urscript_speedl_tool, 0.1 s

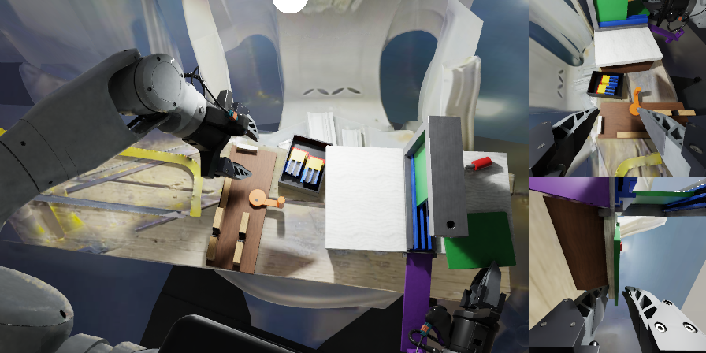R 392 912 110, 37 0 93, 0 -100 0, 27. L -26 866 302, 56 82 -11, -19 0 -98, 60. Camera 992, 0 96 29, 100 0 0

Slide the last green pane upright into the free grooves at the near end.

speedl(in_tool([0.000, -0.007, 0.011, 0.00, 0.00, 0.00]), a=5) # right
rq_move(183) # right
speedl(in_tool([0.000, 0.000, 0.000, 0.00, 0.00, 0.00]), a=5) # left
rq_move(62) # left
